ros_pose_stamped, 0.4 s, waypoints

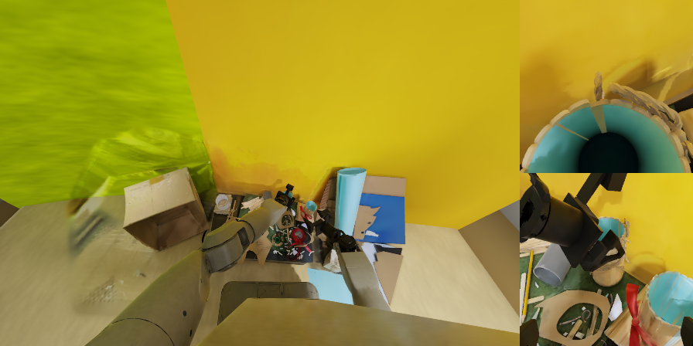R 469 -220 237, 79 42 -45, 47 -88 0, 89. L 650 -124 106, 61 -37 -70, -52 -85 0, 68. Base. Camera 157 61 1033, 60 0 -80, 1 -100 1
right_pose: {position: {x: 0.4693, y: -0.2203, z: 0.2373}, orientation: {x: -0.826, y: -0.206, z: -0.509, w: 0.130}}
right_gripper: {position: 0.0892}
left_pose: {position: {x: 0.6500, y: -0.1238, z: 0.1056}, orientation: {x: 0.888, y: -0.249, z: 0.371, w: 0.106}}
left_gripper: {position: 0.0679}
base: {forward: 0.0000, left: 0.0000, turn_left: 0.000}

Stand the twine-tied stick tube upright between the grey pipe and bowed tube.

right_pose: {position: {x: 0.4693, y: -0.2201, z: 0.2374}, orientation: {x: -0.825, y: -0.207, z: -0.509, w: 0.130}}
right_gripper: {position: 0.0897}
left_pose: {position: {x: 0.6510, y: -0.1258, z: 0.1015}, orientation: {x: 0.888, y: -0.248, z: 0.373, w: 0.107}}
left_gripper: {position: 0.0635}
base: {forward: 0.0000, left: 0.0000, turn_left: -0.001}
